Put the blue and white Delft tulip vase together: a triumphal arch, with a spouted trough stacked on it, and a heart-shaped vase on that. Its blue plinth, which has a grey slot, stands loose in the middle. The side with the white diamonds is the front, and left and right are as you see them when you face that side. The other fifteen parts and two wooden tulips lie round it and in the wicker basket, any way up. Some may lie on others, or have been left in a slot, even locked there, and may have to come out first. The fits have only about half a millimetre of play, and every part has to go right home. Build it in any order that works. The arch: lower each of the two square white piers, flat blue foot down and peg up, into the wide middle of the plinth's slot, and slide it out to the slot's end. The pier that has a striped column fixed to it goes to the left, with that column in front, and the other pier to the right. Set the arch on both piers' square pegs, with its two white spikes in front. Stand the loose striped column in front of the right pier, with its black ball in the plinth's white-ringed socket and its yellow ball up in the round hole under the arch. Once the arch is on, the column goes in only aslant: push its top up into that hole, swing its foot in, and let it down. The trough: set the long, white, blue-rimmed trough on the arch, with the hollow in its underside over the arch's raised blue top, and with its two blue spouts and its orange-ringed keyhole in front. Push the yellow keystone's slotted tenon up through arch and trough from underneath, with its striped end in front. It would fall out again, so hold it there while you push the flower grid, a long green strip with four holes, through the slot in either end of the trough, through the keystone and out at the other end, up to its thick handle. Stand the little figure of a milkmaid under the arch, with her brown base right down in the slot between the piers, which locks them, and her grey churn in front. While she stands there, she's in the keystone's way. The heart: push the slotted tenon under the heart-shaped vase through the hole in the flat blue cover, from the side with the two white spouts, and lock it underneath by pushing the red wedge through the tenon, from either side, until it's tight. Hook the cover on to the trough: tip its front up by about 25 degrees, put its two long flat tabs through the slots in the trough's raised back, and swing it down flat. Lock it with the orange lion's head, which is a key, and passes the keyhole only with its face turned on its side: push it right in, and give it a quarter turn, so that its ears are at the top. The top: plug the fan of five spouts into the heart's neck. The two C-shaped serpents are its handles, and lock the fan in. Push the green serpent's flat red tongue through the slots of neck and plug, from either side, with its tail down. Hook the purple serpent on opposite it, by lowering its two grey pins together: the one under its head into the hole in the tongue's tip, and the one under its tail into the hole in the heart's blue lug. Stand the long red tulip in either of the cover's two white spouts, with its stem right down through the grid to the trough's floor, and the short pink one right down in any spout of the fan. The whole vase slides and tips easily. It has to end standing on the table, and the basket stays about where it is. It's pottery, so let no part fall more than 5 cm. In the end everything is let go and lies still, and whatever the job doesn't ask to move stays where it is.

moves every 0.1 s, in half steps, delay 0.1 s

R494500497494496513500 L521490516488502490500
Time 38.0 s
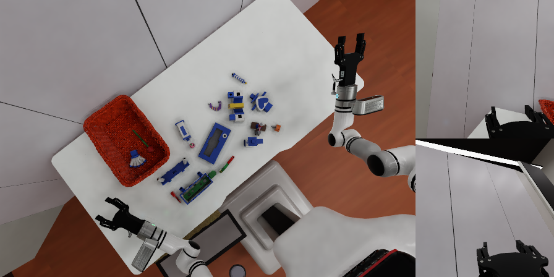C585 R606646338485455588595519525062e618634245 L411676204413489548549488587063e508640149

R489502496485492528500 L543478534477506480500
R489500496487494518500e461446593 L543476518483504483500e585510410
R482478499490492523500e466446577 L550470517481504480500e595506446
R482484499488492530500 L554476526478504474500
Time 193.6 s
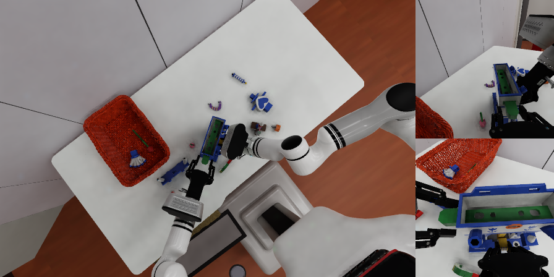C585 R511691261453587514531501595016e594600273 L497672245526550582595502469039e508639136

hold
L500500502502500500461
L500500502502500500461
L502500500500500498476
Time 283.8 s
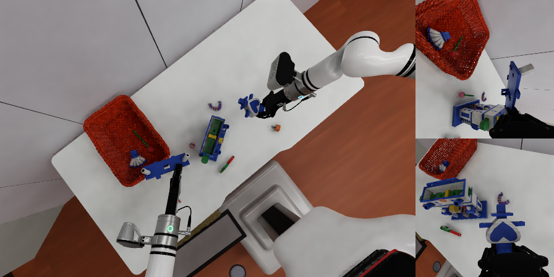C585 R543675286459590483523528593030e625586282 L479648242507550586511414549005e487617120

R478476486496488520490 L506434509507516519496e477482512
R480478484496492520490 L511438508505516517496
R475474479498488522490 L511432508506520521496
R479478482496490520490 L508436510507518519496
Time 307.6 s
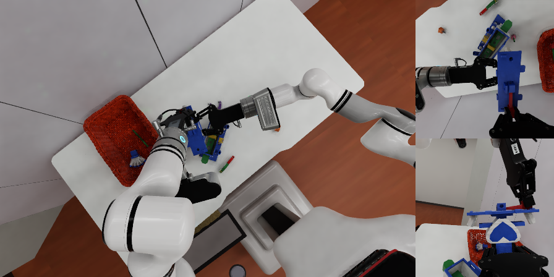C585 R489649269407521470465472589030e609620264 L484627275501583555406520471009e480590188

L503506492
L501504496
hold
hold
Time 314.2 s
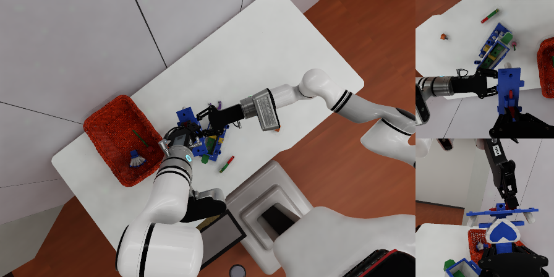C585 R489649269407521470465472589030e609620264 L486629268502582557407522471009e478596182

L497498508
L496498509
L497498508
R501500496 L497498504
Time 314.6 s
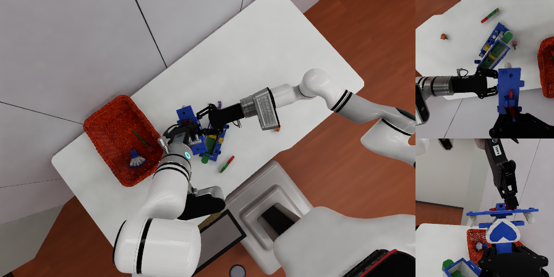C585 R489649270407521471466472590030e609620264 L486629269502583556407522471009e478595183

R501500496 L497498504
R501500496 L495498503
R501500496 L495498503
R501500496 L495498503
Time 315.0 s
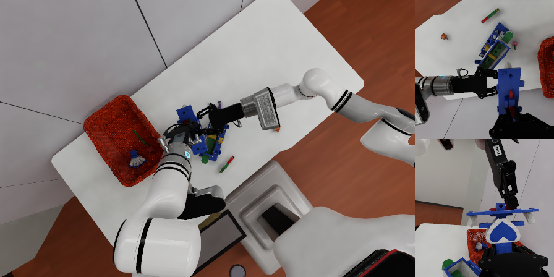C585 R489649270407521471466472590030e609620264 L486629269502583556407522472009e478595183

R501500496 L495498503
R501500496 L495498503
R501500496 L497498504
R501500496 L498498502
R499500494
R499500496 L498498502
R501500496
R501500496 L498500498
R499500496 L501500494
R499500496 L499502496
L498502498
hold
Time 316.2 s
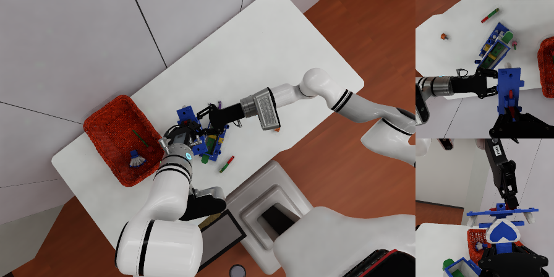C585 R489649269407521470465472589030e609620264 L486629269502583556407522471009e478595183

hold
L498500498500498500519
L498500498500498500519
L500500500500500500514
L508496503
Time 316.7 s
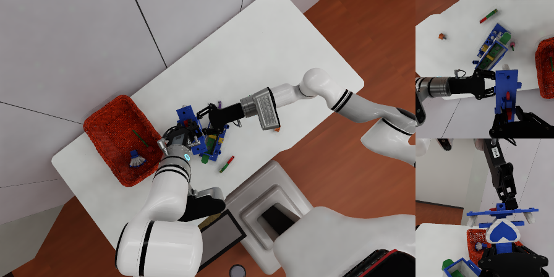C585 R489649270407521471465472590030e609620264 L485630268501583556407521470025e478596182

L508496503
L508496503
L508496503
L507486497
L506474489
L500454478
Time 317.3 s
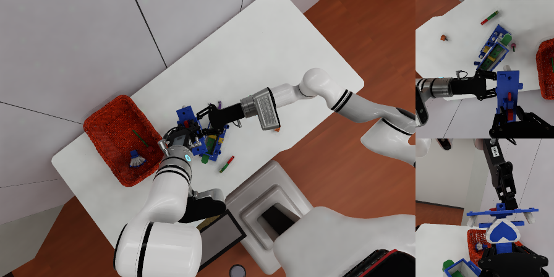C585 R489648269407520470465472589030e609620264 L486628266502583555407522471026e477594182

R502506502 L497440469
R502506502 L495460481
R502504502 L496484497
R502504502 L500496502
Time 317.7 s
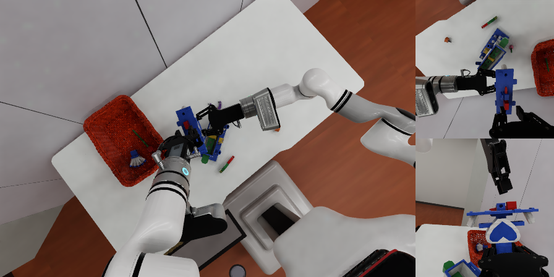C585 R489648269407520470465472589030e609620264 L486622262502583555407522471026e476591181

R502504502 L500496502
R501504504 L500496502
R501504504 L500496502
R502504502 L500496502
L498496502
L498498502
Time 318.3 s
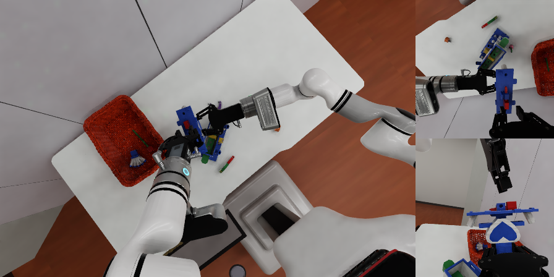C585 R489649269407521470465472589030e610620264 L486621262502583556407521471026e475592179

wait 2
R502494500516500501490 L486498487506490489500
R504484499532498502490 L474498473512478478500
R508480503538498503490 L466504463511474474500
R507482507538500503490 L466506463511476474500
R507484505538498503490 L466504463511476474500
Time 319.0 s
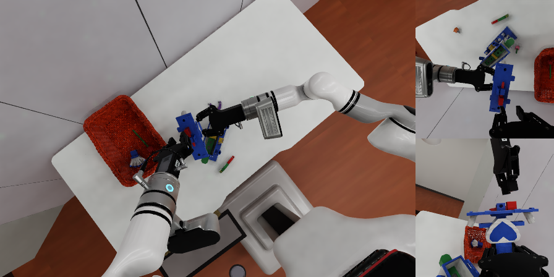C585 R490645268407526474464450579030e614619266 L481620257506577564418541459026e473598172

R507482505538498503490 L466506463511476472500
R507484507538498503490 L468506464511478472500
R505484505538498503490 L468508462509478471500
R505486505538498503490 L471508466510478469500
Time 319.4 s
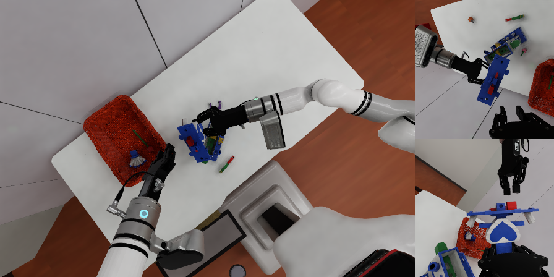C585 R490642268407530479464432563030e618617268 L474620250509570571434558452026e473605163

R505486505538498501490 L477510469510480467500
R507488507538498501490 L488516476510480467500
R505486505540494501490 L495522483510480467500e529552483
R505490505539494499490 L511528494510482467500e538558491
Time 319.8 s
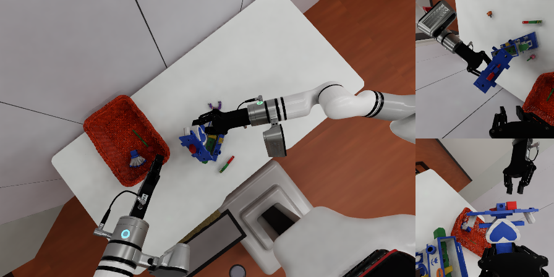C585 R492640267407534485463417541030e621612272 L470621245513561578457574449026e476613155

R503490505539494499490 L522536500508484465500
R503490505538494501490 L528544505508484465500
R503490505538494501490 L533550508508484465500
R504492503535494498490 L531560510508486469500
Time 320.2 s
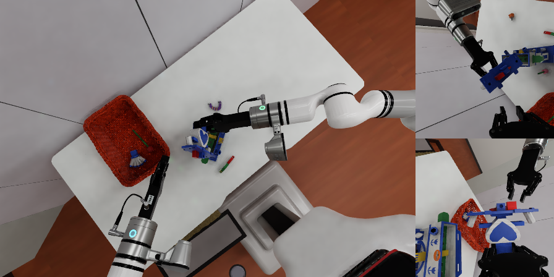C585 R492639267408538491461409516030e622607275 L474628245517553583483585450026e485625153

R504494503531494497490 L525568509507488473500
R502494502527496499490 L523564506504492476500
R502496502523496498490 L520566504504494478500
R500496498523496498490 L515570505504494480500
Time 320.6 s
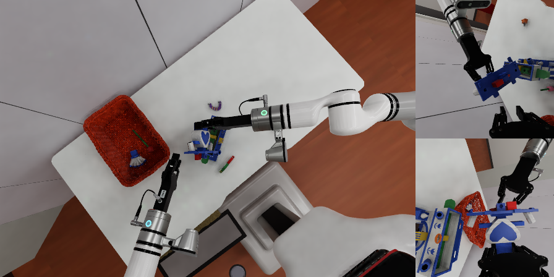C585 R493638268409541496459409495030e622606275 L479640247520545587501589454026e497635152

R502496500525496498490 L516576503502492478500
R500496498514496501490 L512550502502494486500
R502498500514496499490 L514550502502496486500
R502498500521496498490 L515562505503496484500e526510478
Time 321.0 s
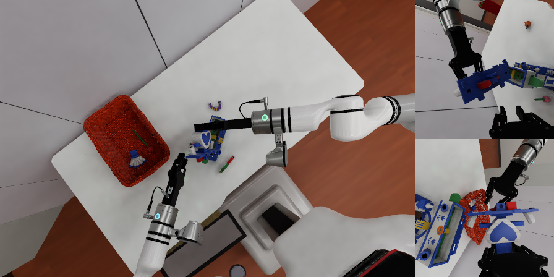C585 R494638267409542499459411482030e621607275 L482653247521541589512589456026e507640150

R502496500523494498490 L517574505502494480500e527510474
R500496500514496499490 L504550499501494486500
R500498500517496497490 L508550499501494486500
R502498500521496498490 L513558504505494485500
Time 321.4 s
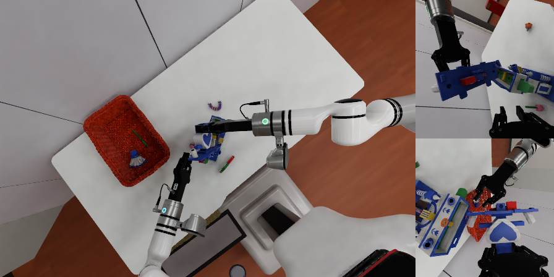C585 R494638267410544502458415469030e621607275 L484665248523538590522588458026e511641148

R500498498521494498490 L516564503503494482500e512504488
R500500498515496497490 L511548504501496484500e501500484
R502498500523494496490 L498526498499496494500
R502496500534490494490 L498508498
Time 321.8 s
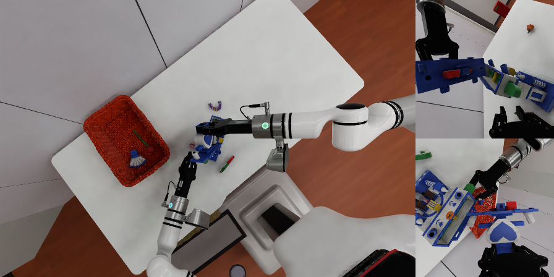C585 R495638267411546505457423453030e619606275 L487675249523534591532586460026e513642146

R504498499536490492490
R504496501536490494490 Le487496479
R504498501536490492490 Le484494477
R502496502536490490490 L489502494
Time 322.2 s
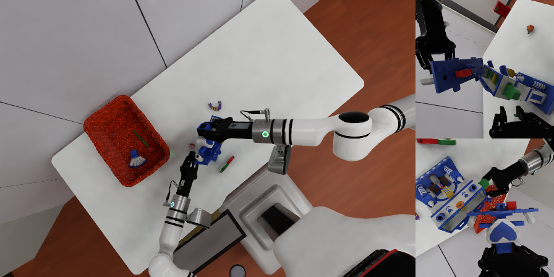C585 R496638266413549510457438435030e617603276 L488675250524533591532586460026e512642145

R502494500536488490490 L494500497
R504496501534488490490 L500500500
R504498503534488490490 Le486494485
R502496502534488490490 Le485494483
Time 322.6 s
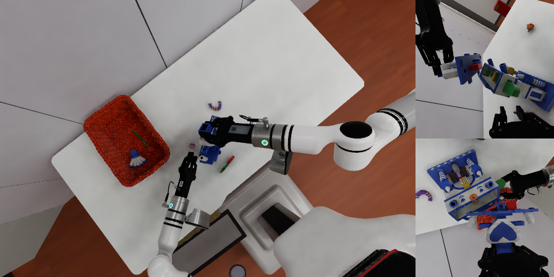C585 R496639266416553516459460418030e612599278 L487675249523533591532586460026e511641143

R502496502534488490490 L491502494
R502494500534488490490 L494502497
R502498502535488488490
R500500502534488490490
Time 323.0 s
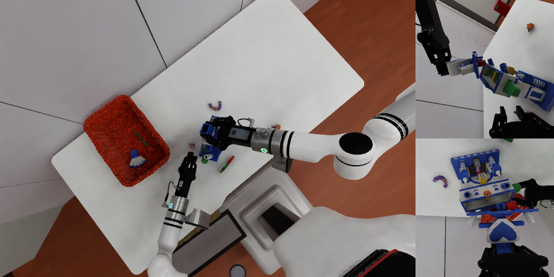C585 R497639266419555521465485408030e607594279 L487675249523533591532586460026e509640141

R495506503521494496490 Le488494486
R492512501508498499490 Le484492485
R493514503 L492502497
R493512503 L496502497
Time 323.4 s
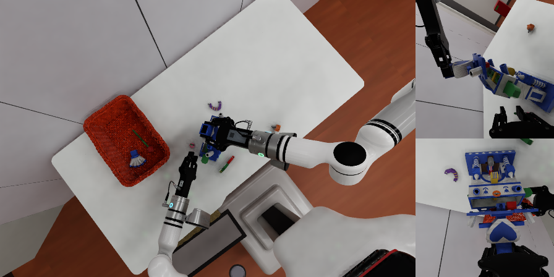C585 R497641266420555525469498405030e604593278 L487675249523533591532586460026e508639139

R495512503
R494512501502498498490
R495512503
R496506501 Le490494490
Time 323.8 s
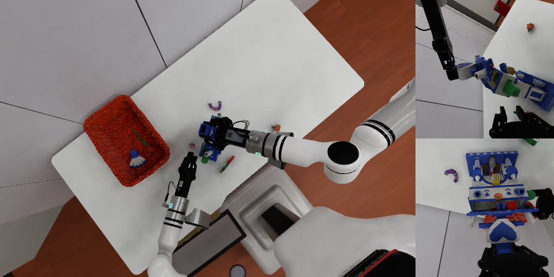C585 R496644267421555525469499405030e603595278 L487675249523534591532586460026e508639139

Le489494492
L494502497
hold
hold
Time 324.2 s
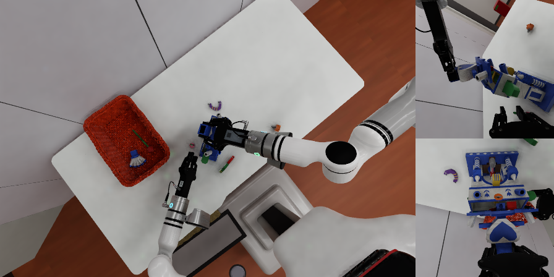C585 R495644267421555525469500405030e603595278 L487676249523534591532586460026e507639138

hold
hold
R502500500
R504500501500502502490
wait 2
R496502499
R491506503
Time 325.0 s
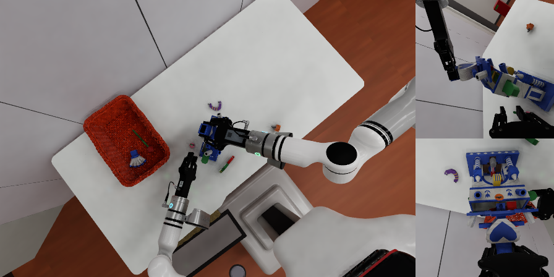C585 R496644267420555526469499405030e604596278 L487676249523534591532586460026e507639138

R489506502
R492502501
R494500499
hold
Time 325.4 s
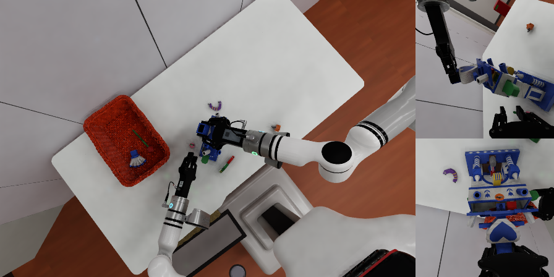C585 R494646267420555526468499405030e603597277 L487676249523534591532586460026e507639138

R500498498503500509490
R500498498505500515490
R505502497505500517490
R504502499505500517490
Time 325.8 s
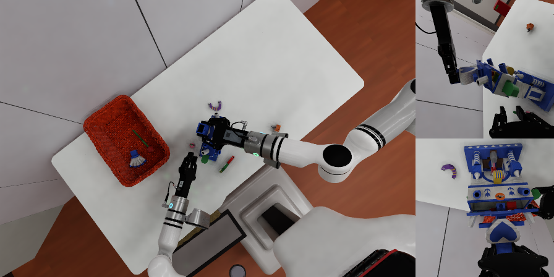C585 R494645267417548527468500405030e606602276 L487676249523534591532586460026e507639138

R502502498502500511490
hold
hold
hold
